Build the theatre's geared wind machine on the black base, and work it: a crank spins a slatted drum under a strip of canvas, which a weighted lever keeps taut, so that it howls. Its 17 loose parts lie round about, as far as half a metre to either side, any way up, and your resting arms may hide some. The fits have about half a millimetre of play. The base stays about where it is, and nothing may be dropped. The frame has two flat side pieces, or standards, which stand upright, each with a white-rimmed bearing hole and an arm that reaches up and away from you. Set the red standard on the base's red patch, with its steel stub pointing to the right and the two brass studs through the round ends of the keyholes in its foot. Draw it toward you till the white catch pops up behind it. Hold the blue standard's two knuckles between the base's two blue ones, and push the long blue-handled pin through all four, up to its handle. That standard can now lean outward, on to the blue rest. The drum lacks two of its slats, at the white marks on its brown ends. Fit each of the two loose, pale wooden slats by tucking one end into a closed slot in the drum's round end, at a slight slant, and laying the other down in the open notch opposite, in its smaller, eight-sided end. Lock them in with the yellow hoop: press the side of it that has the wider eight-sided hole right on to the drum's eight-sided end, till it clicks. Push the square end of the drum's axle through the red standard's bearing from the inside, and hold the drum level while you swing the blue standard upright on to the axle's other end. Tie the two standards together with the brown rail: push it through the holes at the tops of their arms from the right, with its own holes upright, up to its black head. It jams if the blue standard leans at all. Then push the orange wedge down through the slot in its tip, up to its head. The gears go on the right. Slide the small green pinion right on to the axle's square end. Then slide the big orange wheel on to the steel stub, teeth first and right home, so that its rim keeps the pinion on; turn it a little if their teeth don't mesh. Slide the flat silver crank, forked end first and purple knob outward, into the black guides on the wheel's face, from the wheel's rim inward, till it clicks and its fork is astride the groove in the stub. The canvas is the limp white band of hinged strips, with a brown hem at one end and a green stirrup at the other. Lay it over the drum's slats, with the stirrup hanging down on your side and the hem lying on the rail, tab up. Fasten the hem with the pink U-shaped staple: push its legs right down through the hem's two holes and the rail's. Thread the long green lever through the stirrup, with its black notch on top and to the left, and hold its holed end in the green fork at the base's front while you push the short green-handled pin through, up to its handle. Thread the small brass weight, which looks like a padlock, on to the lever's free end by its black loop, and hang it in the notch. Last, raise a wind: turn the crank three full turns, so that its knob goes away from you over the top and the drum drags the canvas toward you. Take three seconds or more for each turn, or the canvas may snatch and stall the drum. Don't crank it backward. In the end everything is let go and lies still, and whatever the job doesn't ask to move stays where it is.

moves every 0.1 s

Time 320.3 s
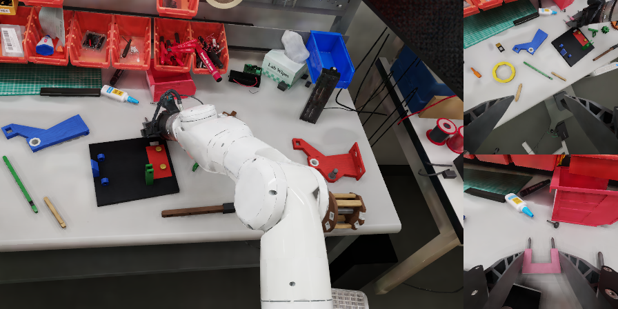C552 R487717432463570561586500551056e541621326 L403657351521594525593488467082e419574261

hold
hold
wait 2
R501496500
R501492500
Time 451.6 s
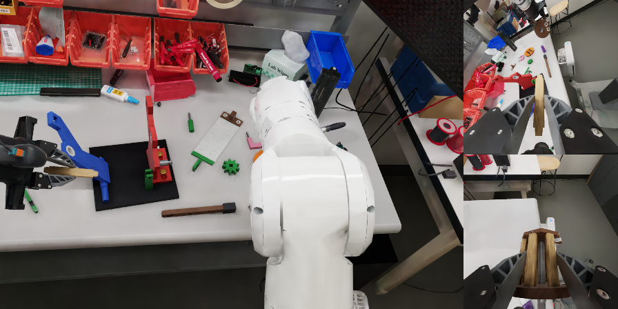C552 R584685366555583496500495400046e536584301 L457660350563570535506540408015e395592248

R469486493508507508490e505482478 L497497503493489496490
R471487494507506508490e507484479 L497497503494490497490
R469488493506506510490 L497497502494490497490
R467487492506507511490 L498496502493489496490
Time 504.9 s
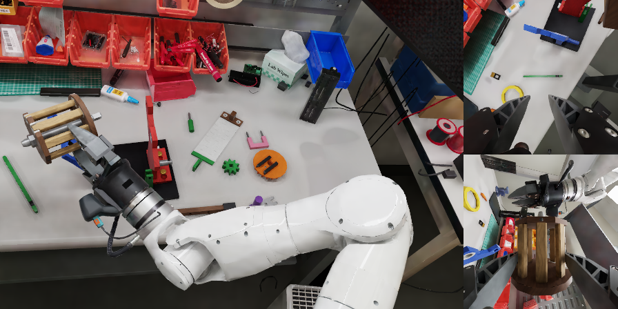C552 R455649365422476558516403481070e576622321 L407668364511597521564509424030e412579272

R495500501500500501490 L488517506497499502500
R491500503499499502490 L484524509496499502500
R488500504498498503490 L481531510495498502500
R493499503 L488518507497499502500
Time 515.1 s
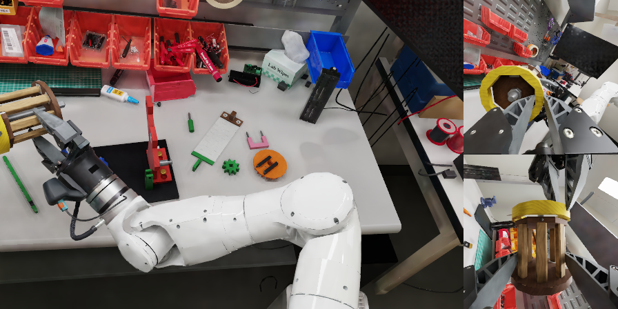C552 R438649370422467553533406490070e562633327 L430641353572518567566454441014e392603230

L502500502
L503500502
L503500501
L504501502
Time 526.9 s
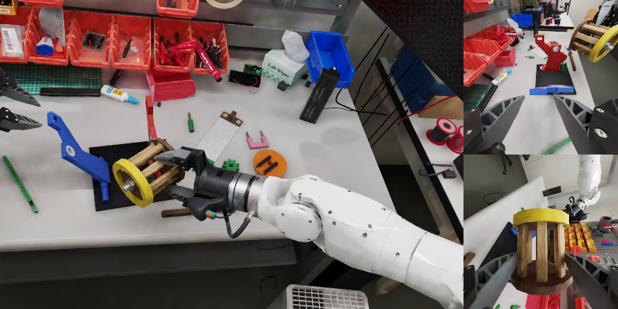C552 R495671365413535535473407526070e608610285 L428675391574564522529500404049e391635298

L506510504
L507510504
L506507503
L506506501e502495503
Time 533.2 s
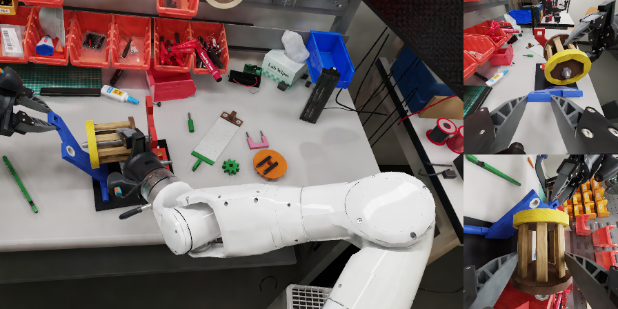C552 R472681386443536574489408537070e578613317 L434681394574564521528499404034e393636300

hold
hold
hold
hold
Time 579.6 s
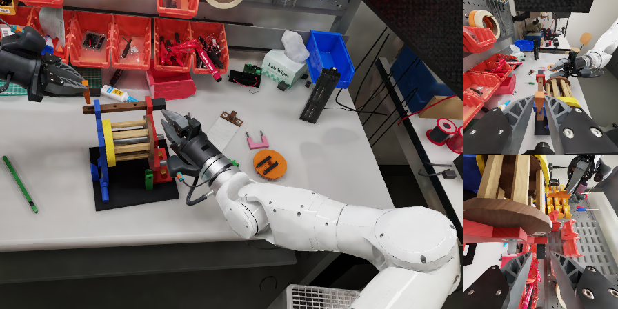C552 R493673404431500572500400500030e594626311 L452656399583551524529499404014e405609304

Le497504500
hold
hold
hold
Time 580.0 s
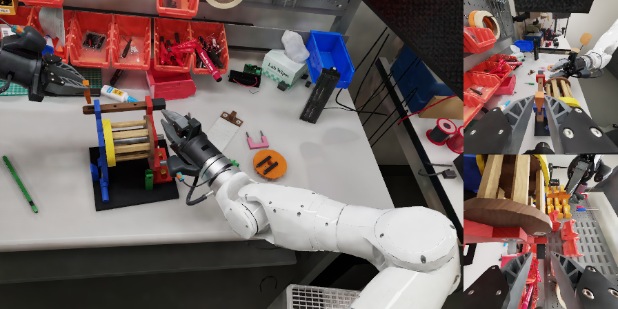C552 R493673404431500572500400500030e594626311 L452656400583551524529499404014e404610304

hold
hold
hold
hold
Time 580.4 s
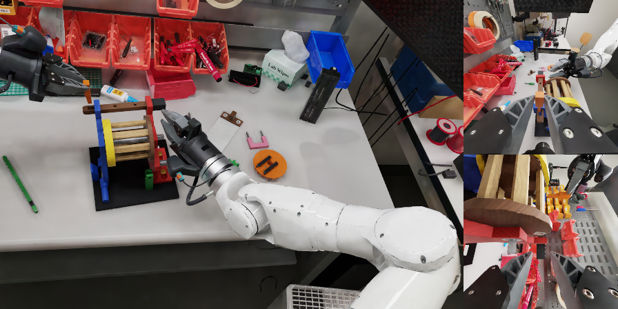C552 R493673404431500572500400500030e594626311 L452656400583551524529499404014e404610304

hold
L500503500499500499490
L500505499498499498490
L500506499
L500505499498500499490
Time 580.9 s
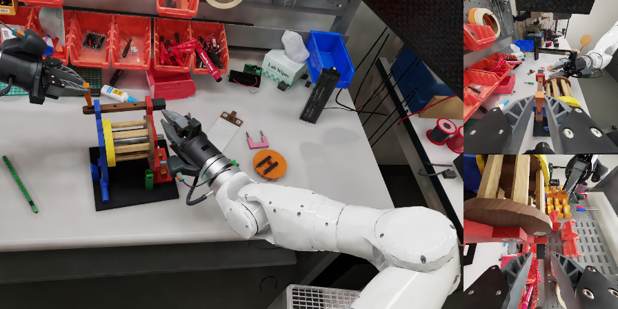C552 R493672404431500572500400500030e594626311 L452658399583550524530496405014e404611304

L501503500
hold
L501498500
hold
L501500500
L501501500
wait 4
L501501500
L501502500501499500490
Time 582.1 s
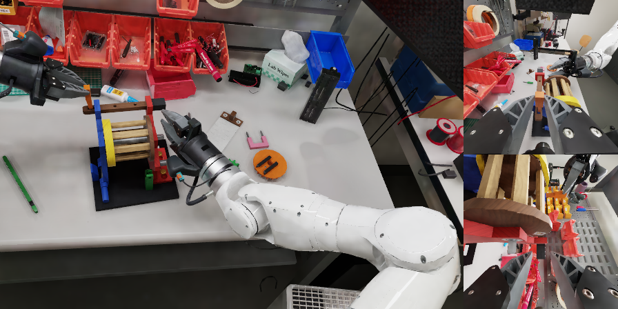C552 R493672404431500572500400500030e594626311 L453659400584550524530496405014e404611304

L501503500
L499503499
L498503499
L498503499
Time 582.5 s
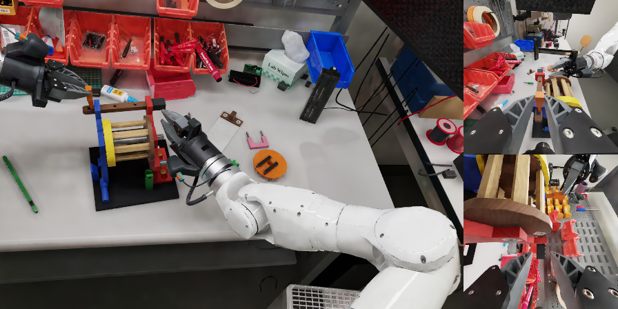C552 R493672404431500572500400500030e594626311 L453659399584549525530496405014e403611303

L498504499
L499504499
L499505499
L500500500
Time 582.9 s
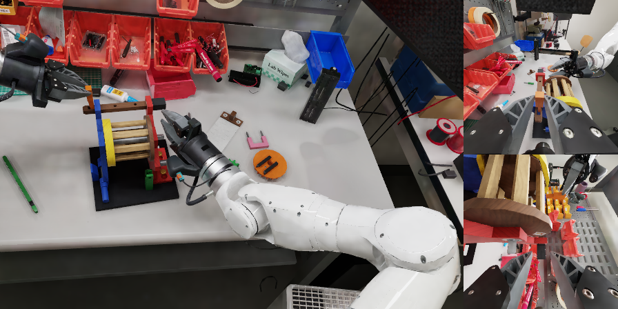C552 R493672404431500572500400500030e594626311 L453659400584549525530497405014e403611303

L500500500500500500490
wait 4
L499499500
L500496500
L500495500
L500494500
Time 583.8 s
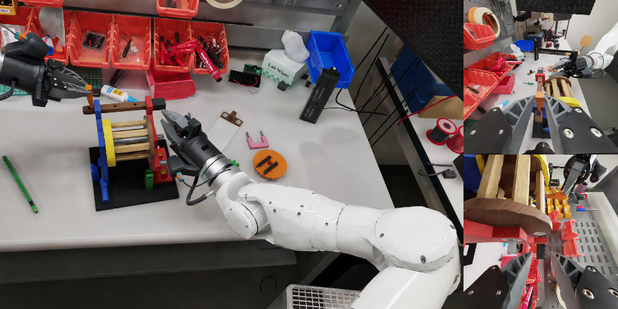C552 R493672404431500572500400500030e594626311 L453659400584549525530496405014e403611303

L500495500
L500497500
hold
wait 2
L499499501500500501490
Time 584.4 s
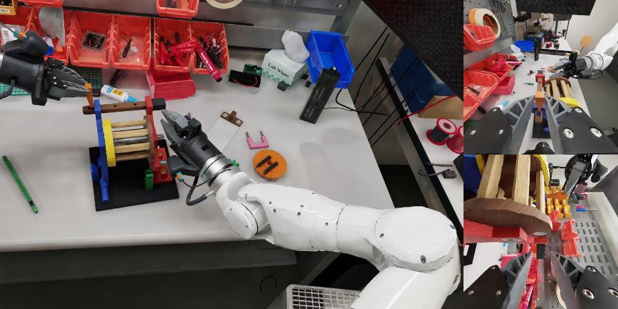C552 R493672404431500572500400500030e594626311 L453658400584549525530497405014e403611303

L498500501500500502490
hold
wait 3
L499503500
L500504500
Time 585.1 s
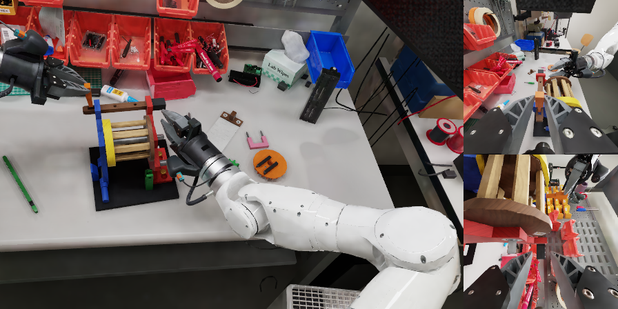C552 R493672404431500572500400500030e594626311 L453658400583550525530497405014e404610303

L500504500
L500504500
L500504500
L500504500
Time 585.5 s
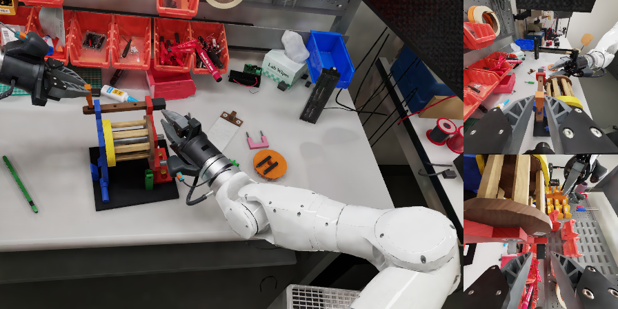C552 R493672404431500572500400500030e594626311 L453659400583550525530497405014e404611303

L500504500
L500504500
L499504500
L499504499
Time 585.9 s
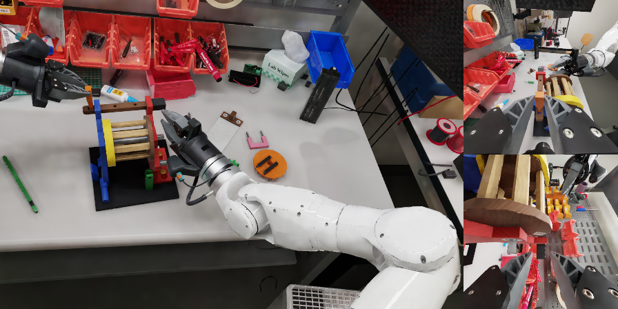C552 R493672404431500572500400500030e594626311 L453660400583550525530497405014e403611304

L499504499
L500503499
hold
hold
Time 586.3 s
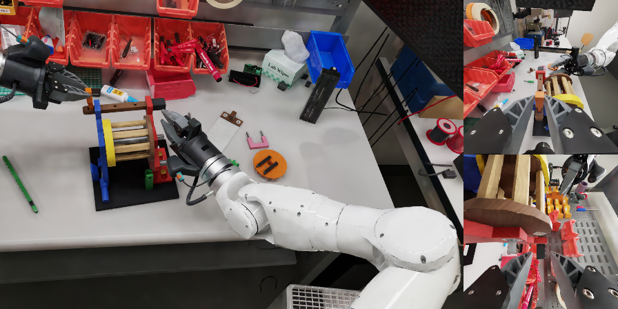C552 R493672404431500572500400500030e594626311 L453661400583550525530497405014e403611303

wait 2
L499503500
L499504500
L500506501
L500506501
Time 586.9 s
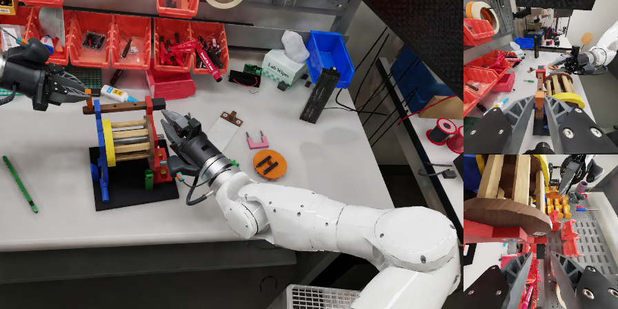C552 R493672404431500572500400500030e594626311 L453662400583550525530497405014e403612304

L500506500
L501506500
L500506500
L500506500
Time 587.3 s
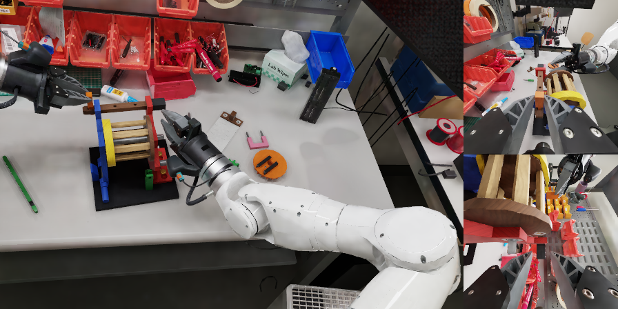C552 R493672404431500572500400500030e594626311 L453665400583550525530497405014e403612304

L500506500
L500506500
L500505500
L500503500
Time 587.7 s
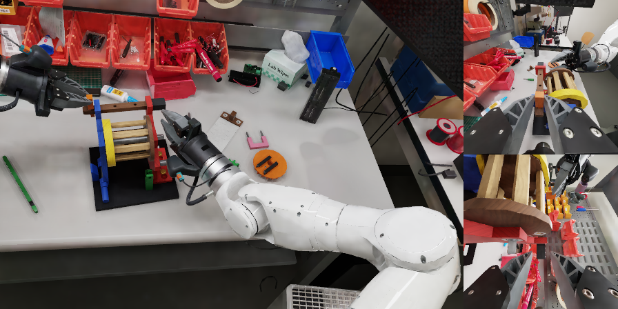C552 R493672404431500572500400500030e594626311 L453666400583550525530497405014e403613304

L500503500
L500503500
L499504500
L499504500
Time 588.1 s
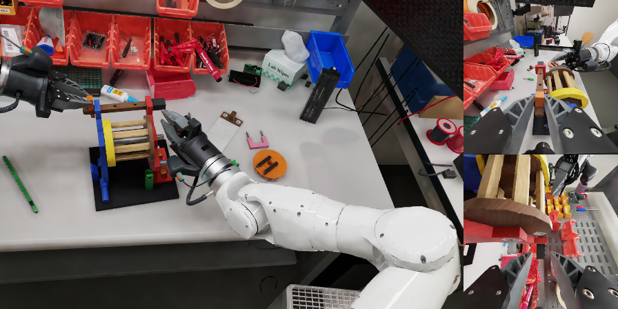C552 R493672404431500572500400500030e594626311 L453667400583550525530497405014e403613304

L499503500
L500502500
L500502500
L500502500
L500502500
L500502500
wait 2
L500502500500500501514
L500502500500500501513
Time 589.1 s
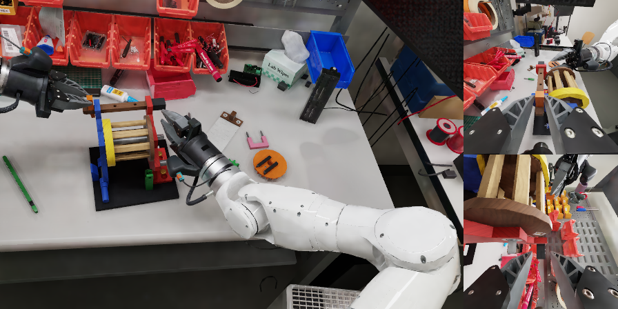C552 R493672404431500572500400500030e594626311 L453668400583550525530498405020e403613304

L500501499499501500511
L501498500
L501498502
L501497501
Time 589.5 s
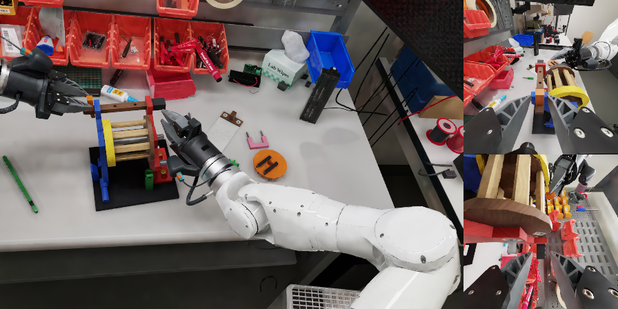C552 R493672404431500572500400500030e594626311 L453668400583551524530497405026e403614305

L500498500
hold
hold
hold
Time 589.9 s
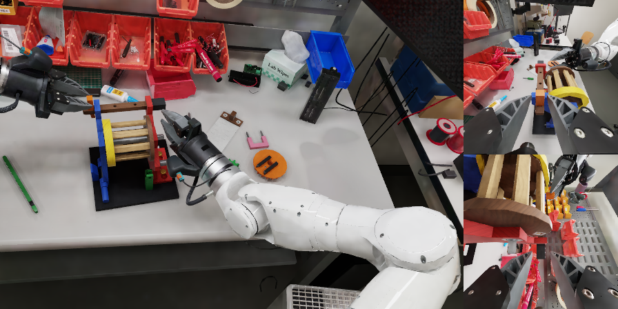C552 R493672404431500572500400500030e595626310 L453668400583550524530497405026e403614305

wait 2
R504501498 L496497499
R508501495500500499500 L491494497
R513504493499500496500 L485492496
R515507493499500493500 L481490496
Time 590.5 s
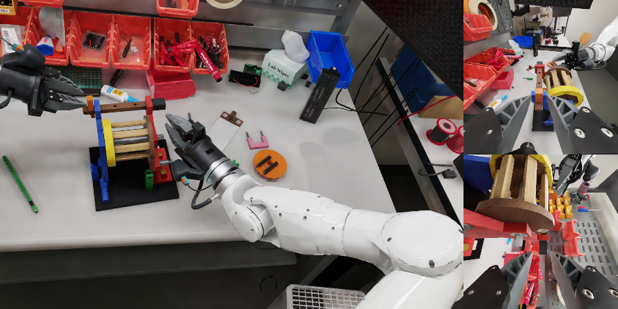C552 R496674401431504572496400501030e597624308 L450665398583550523529496404026e402613304

R519509495500501489500 L482491496
R521511496500501486500 L485493497
R520511498499501484509 L491497498
R519512500499501482509 L495500500
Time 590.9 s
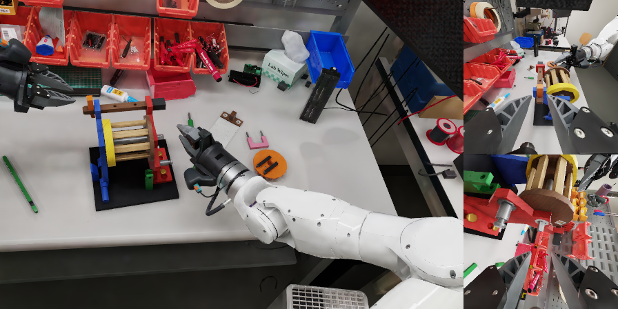C552 R504680400434519572475403503036e599618303 L445662397583550524529497404026e401613303

R517510500500500481510 L497501500
R516510500500500481506 L498501500e496502496
R515510500500500482509 Le495502496
R515510500500500481506
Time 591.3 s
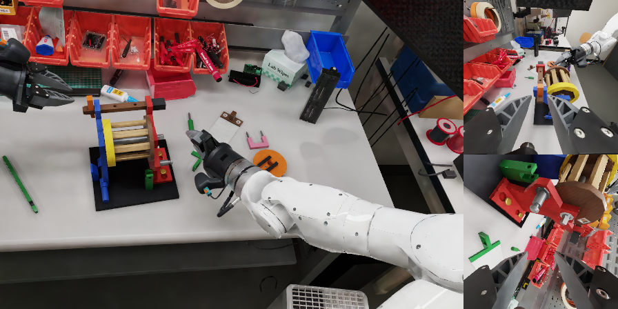C552 R511686400442537572450413505047e598610301 L445662397583550524529497404026e401614303

R516511500499500481509
R515510500499500481506
R515512500500500480508
R514512499500500480505
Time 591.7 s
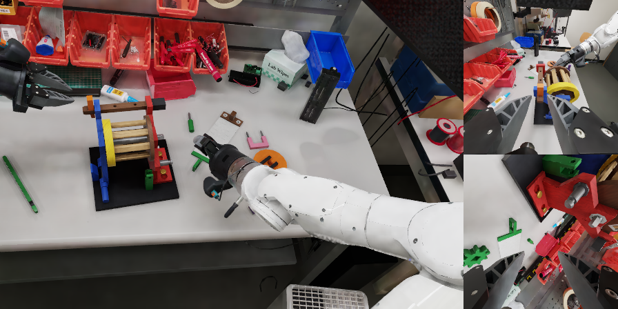C552 R518691400455553572429430507057e592602301 L445663397583550524530497405026e401614303

R514513499499500481506
R514512499499500481500
R515512500499500480500
R515512500499500480500
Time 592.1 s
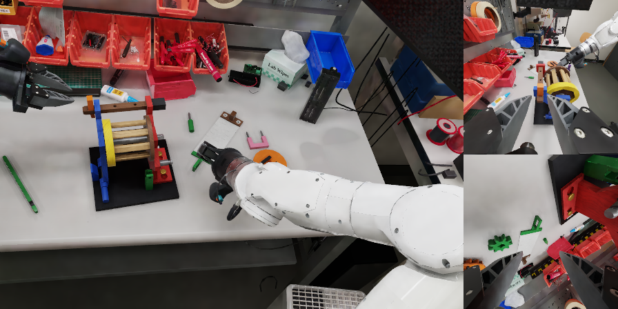C552 R525697399472564571413452509061e583596302 L445663397583550524530497405026e401614303

R516512501500500481500
R516512501500500481500
R517514500499500480500
R515513501499500482500
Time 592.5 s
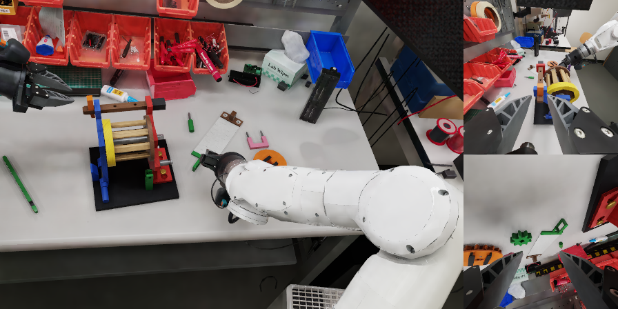C552 R532702399490570570403477510061e573592305 L445663397583550524530497405026e401614303

R509509501500500488500
R508507500500500491500
R509508500499500492500
R508507501499500492500
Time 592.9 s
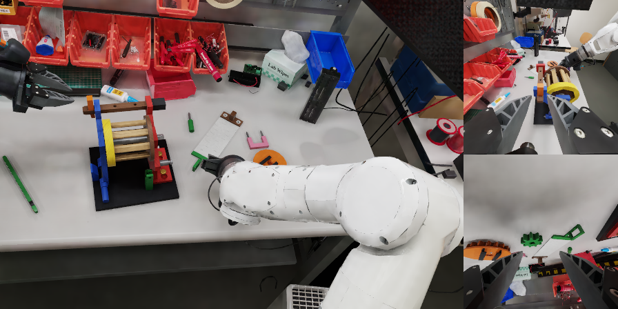C552 R535705399500571570401490510061e566591308 L445663397583550524530497405026e401614303

R506506501500500493500
R505505500500499495500
R506506500500500496500
R507506500500500496500 Le496502497
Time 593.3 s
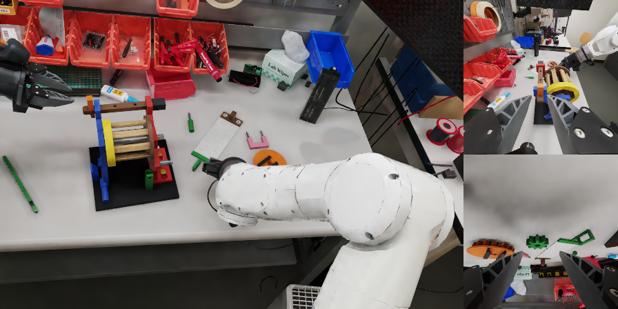C552 R537707399504571570401496510061e563592309 L445663397583551524530497405026e401614303

R506505500499500495500 Le496502497
R504503500500500497500
hold
hold
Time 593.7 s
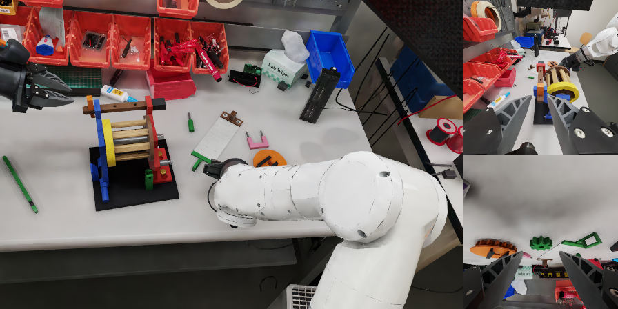C552 R539708400507571570401499510061e561592310 L445663397583550524530497405026e400615302

hold
hold
hold
hold
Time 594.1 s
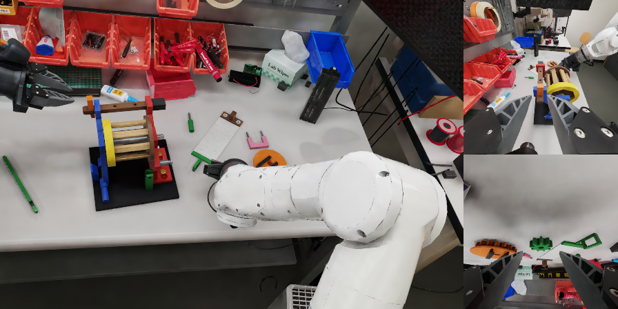C552 R539708399507571570400499510061e561592310 L445663397583550524530497405026e400615302

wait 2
R501503503
R501506505500501499500
R501509508
R501509508
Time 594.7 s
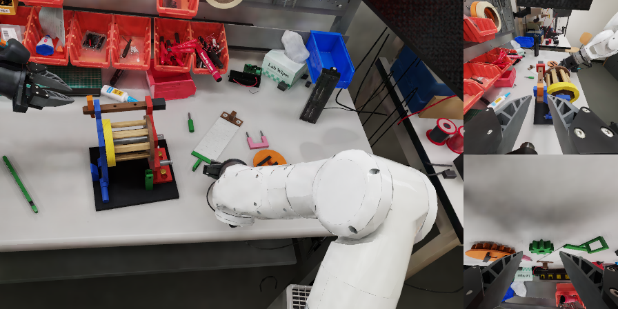C552 R539711401508571570401500510061e560594312 L445663397583550524530497405026e400615302

R501507507
R500505506
R501504506
R501505506
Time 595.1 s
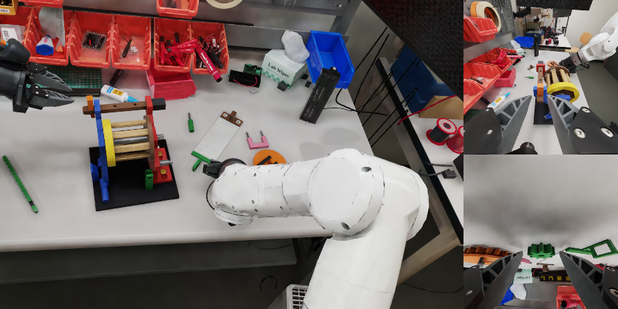C552 R539713403508571570401500511061e560597314 L445663397583550524530497405026e400615302

R501503505
R500503504
R500504505
R500503504
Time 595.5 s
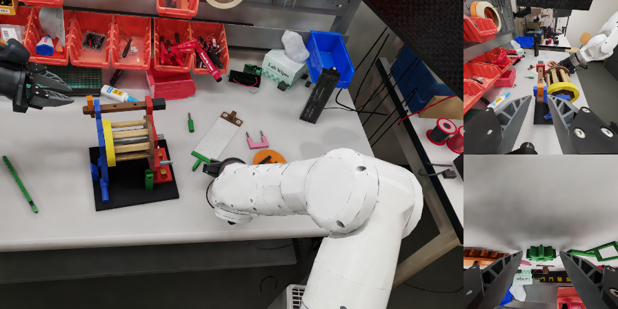C552 R539715405508571570401500511061e559598315 L445663397583550524530497405026e400615302

R501501502
hold
hold
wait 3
R500499501500501500460
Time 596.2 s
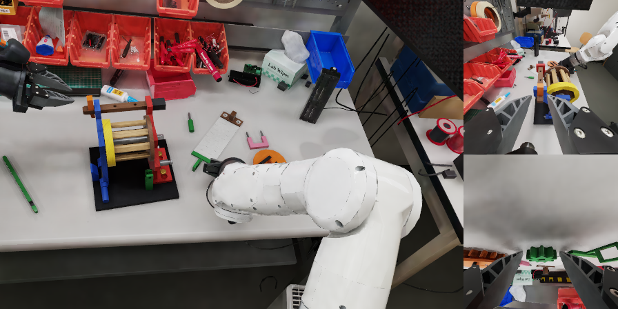C552 R539715405508571570401500511055e559598315 L445663397583550524530497405026e400615302

R500499501500501500460
R500500500500500500460
R500500499500500500460
R500500500500500500460
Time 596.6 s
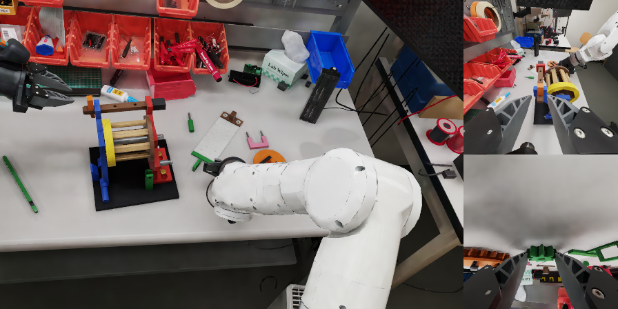C552 R539715405508571570401500511041e559598315 L445663397583550524530497405026e400615302

R500501499500500500460
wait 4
R500495500
R500490500
R497484501499501502490
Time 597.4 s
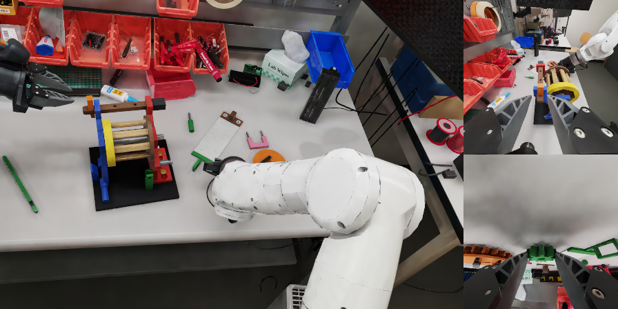C552 R539713405508572569401500511041e560597314 L445663397583550524530497405026e400615302

R494481501498501504490
R491478501497502508490
R489477501496503511490
R487478503495503514490
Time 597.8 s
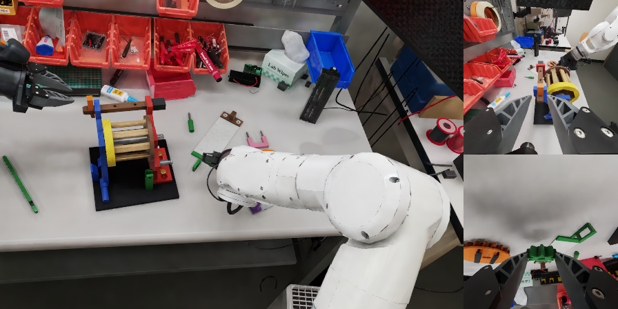C552 R535707404501577564402490514041e565593310 L445663397583550524530497405026e400615302

R485481503494503516490
R486484503493504517490
R486486502493504518490
R487486502493505518490
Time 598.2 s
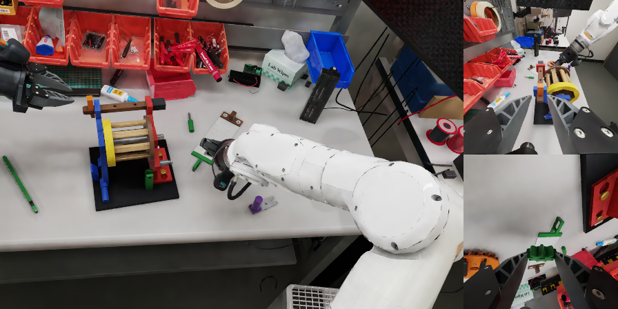C552 R529702403485582555407469521041e573594307 L445663397583550524530497405026e400615302

R488487502492505518490
R487487502492504517490
R488488502492504517490
R487488501492504518490
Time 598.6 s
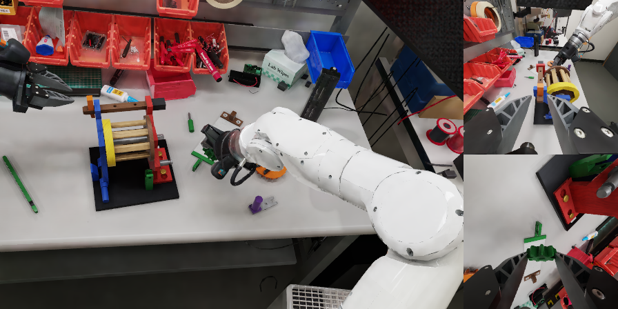C552 R523698402467583545419451531041e579597306 L445663397583550524530497405026e400615302

R487488502492505518490
R487489501492505517490
R488490500492504517490
R488490500492504517490
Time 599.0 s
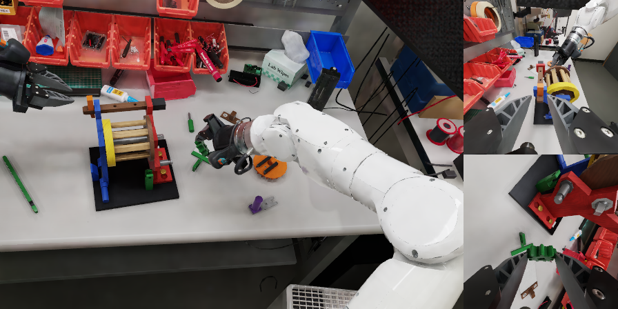C552 R517694401449577538435437542041e584602307 L445663397583550524530497405026e400615302

R489490501492504517490
R488490500492504517490
R489491500491504517490
R487491500491504517490
